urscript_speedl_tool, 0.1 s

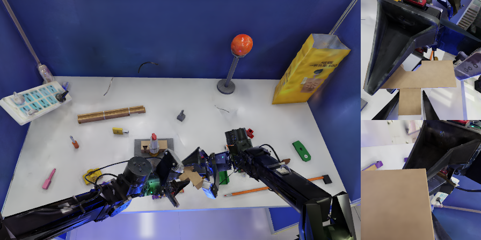R 75 713 283, -91 40 -6, -41 -91 12, 40. L 71 709 248, 85 42 31, 46 -30 -84, 22. Camera 853, 7 84 54, 100 -8 0

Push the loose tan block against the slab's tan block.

speedl(in_tool([0.002, 0.005, -0.010, -0.01, 0.03, 0.01]), a=5) # right
rq_move(136) # right
speedl(in_tool([0.000, 0.000, 0.000, 0.00, 0.00, 0.00]), a=5) # left
rq_move(224) # left
